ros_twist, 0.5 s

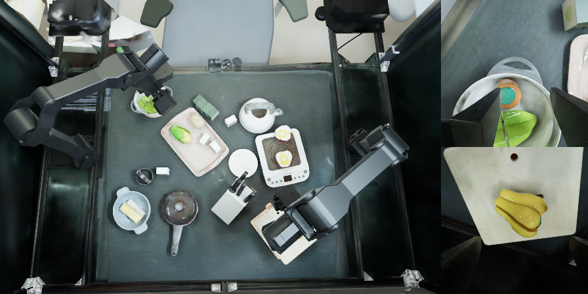R -248 -182 200, -25 -9 -96, 39 -92 -2, 73. L 200 193 96, 15 -22 -96, -84 -54 -1, 41. Camera -189 17 1000, 21 -1 -98, -5 -100 0

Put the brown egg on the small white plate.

right_twist: {linear: {x: 0.000, y: 0.000, z: 0.000}, angular: {x: 0.00, y: 0.00, z: 0.00}}
right_gripper: {position: 0.074}
left_twist: {linear: {x: -0.166, y: -0.192, z: -0.049}, angular: {x: -0.13, y: -0.04, z: -1.05}}
left_gripper: {position: 0.042}
